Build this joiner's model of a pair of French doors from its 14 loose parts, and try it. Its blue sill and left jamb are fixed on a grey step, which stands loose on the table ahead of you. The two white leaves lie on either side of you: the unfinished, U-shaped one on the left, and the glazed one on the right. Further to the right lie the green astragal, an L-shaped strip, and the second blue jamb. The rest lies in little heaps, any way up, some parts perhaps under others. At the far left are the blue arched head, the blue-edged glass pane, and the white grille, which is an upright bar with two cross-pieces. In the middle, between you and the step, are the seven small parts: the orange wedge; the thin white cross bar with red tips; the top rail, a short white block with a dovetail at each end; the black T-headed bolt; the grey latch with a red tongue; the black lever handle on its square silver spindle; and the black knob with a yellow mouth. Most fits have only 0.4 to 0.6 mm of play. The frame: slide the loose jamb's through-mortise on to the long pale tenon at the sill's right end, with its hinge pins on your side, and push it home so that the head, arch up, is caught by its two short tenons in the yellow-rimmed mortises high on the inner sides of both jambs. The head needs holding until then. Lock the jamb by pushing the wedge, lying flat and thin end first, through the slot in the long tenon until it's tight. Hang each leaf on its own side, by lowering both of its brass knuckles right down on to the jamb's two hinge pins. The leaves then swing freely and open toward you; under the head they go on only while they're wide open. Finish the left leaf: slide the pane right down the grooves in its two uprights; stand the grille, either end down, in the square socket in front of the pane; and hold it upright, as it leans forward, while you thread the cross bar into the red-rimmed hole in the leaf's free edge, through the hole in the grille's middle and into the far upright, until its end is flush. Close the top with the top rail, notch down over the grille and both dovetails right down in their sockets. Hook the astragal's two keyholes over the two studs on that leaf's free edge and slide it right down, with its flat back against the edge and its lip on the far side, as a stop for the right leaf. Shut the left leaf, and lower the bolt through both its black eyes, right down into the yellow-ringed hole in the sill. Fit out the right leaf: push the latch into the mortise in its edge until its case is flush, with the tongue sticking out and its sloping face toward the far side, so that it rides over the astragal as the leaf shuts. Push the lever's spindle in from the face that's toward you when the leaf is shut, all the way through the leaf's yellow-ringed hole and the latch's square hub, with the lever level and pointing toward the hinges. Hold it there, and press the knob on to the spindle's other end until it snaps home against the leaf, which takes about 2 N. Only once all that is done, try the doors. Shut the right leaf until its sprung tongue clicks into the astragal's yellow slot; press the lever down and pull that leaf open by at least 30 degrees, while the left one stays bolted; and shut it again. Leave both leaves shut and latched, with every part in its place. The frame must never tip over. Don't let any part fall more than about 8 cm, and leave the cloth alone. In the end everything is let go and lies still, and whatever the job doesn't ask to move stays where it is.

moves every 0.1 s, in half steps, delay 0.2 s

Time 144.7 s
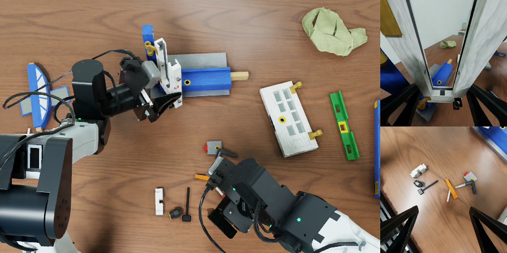C571 R517706281459585532564502576091 L493694343585524547548500413074

L500494500
L503494500
L504494498
L504494498
L504494498
L504494498
L504496498
L504498498
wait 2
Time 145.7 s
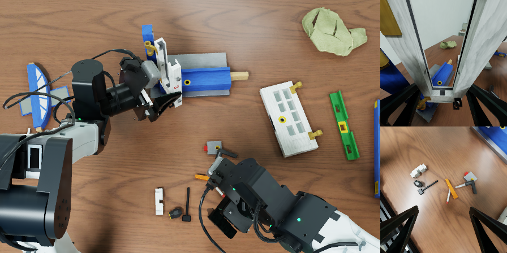C571 R517706281459585532564502576091 L493693343585523547548501413074

hold
L506490500
L510484498
L510486498499502499490
L508490497
L503492500
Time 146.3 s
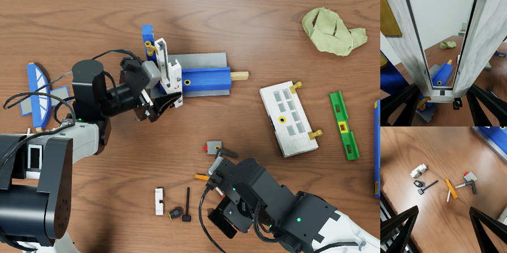C571 R517706281459585532564502576091 L494694342585524547548500412074

L499496501
L499496501
L500496503
L500496503
L499496504
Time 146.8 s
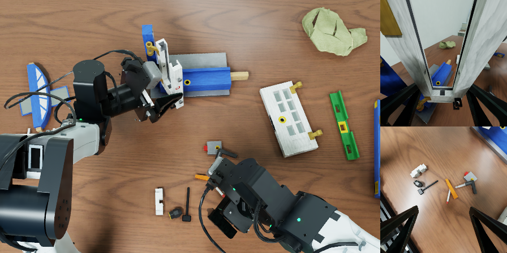C571 R517706281459585532564502576091 L494694342585524546548500412074

L499496504
L499496504
L500496503
L500496503
L500496503
L500496503
L500496503
L500496503
L500496503
L500496503
L500496503
L500496503
hold
L500496503
L500496503
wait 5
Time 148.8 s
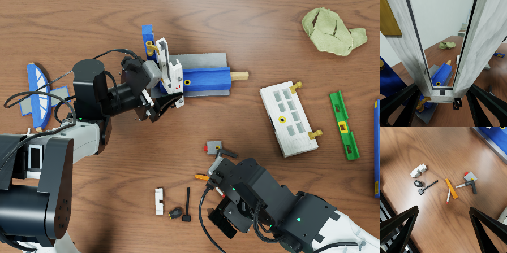C571 R517706281459585532564502576091 L494693342586523546548500412074

L503494500503500500490
L504486501
L501490501
L499492501
L497498500
L496502502
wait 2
L499504499
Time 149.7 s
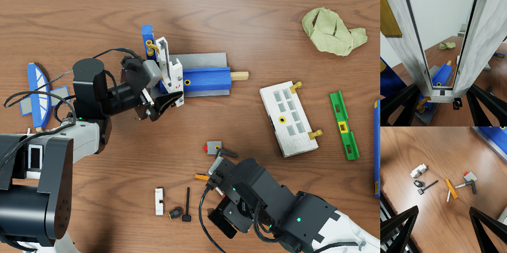C571 R517706281459585532564502576091 L494693343586523546547501412074

hold
L499504499
L499506499
L499506499
L499506499
L499506499
L499506499
L499506499
L499506499
L499506499
L499506499
L499506499
L499506499
L499504499
hold
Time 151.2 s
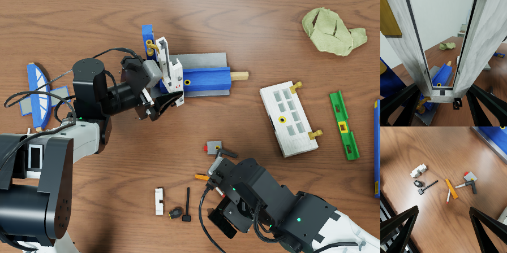C571 R517706281459585532564502576091 L494692343586522546547501412074

hold
L499502499499498501490
L499504499
L496504499
L496504499
L496504499
L496504499
L496504499
L497504497
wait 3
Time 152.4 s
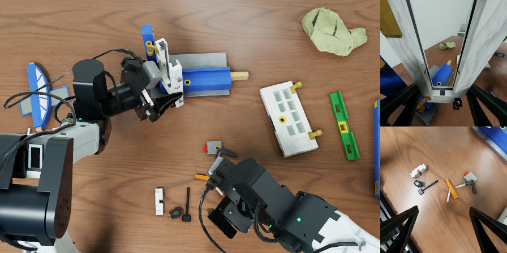C571 R517706281459585532564502576091 L494693342586523546547501412074

L500496503
L499496501
hold
L500496500
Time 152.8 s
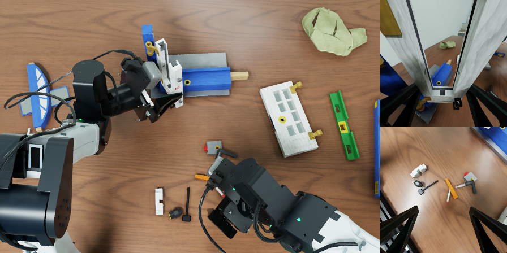C571 R517706281459585532564502576091 L494694342585523547548501412074

L500496500
L500496500
L500496500
L500496500
L500496500
L500496500
L500496500
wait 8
L500502500
L500506500
L501508501
L501510501
L501514501499500499490
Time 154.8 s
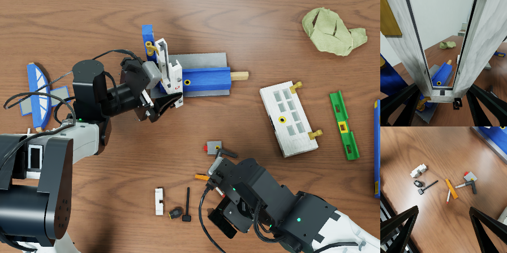C571 R517706281459585532564502576091 L494693342585523547548501412074

L500516500
L500520500
L501524499493500499490
L501522499493500499490
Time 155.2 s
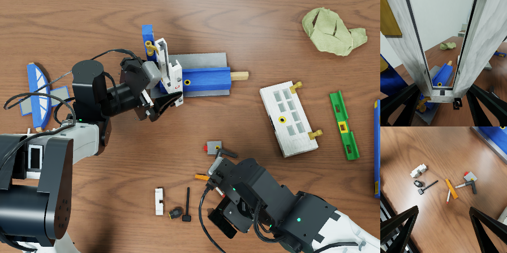C571 R517706281459585532564502576091 L494693342585522547548503412074

L501524499493500499490
L500522500493500499490
L501522501493500499490
L501522501493500499490
L501522501493500499490
L501520501494500500490
L500514500
L500508500
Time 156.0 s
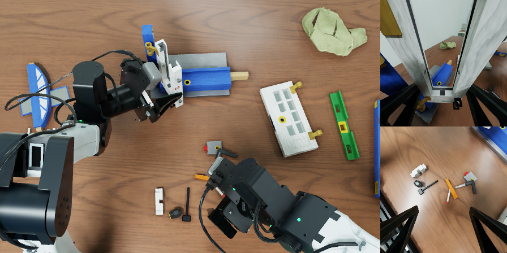C571 R517706281459585532564502576091 L494694342585522547548502412074

L500508500
L500506500
L500506500
L500504500
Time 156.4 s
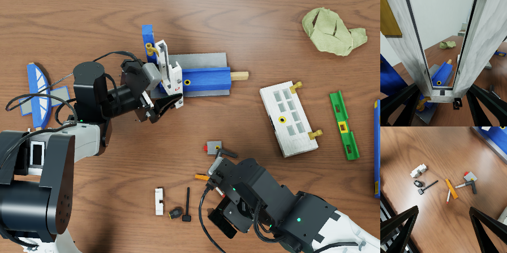C571 R517706281459585532564502576091 L494695342585523547548502412074

L500504500
L500504500
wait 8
L501502501
L501500501
L501498501
L503496500
L501494501
L501492501
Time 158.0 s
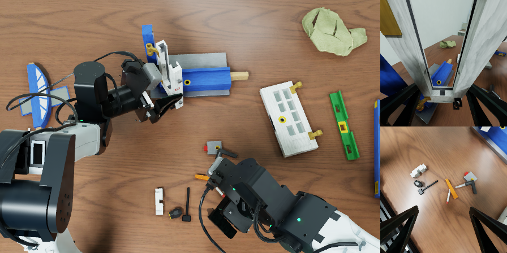C571 R517706281459585532564502576091 L494695342585523547548501412074

L503492500
L501492501
L500492500
L500492500
L500492500
L501492501
L500492500
L500492500
L500494500
L500494500
L500494500
L500494500
L500494500
L500494500
L500494500
L500494500
L500496500
L499498501
L499500501500500500490
L499502501
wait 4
L500506500
L501510499
L501512499
L503512500
L504514498
L504516498
L504516498
L503518497
